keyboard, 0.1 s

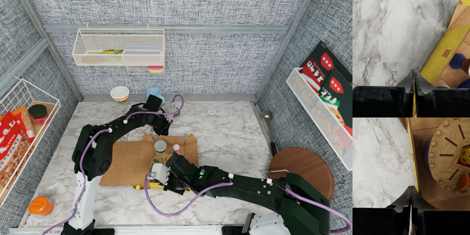R -15 734 250, -60 78 19, 18 -10 98, 0. L -38 738 525, 59 77 25, 49 -9 -87, 0. Camera 806, 1 76 65, 100 -1 0

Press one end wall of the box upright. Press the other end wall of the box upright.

R> r1 w2 L> s4
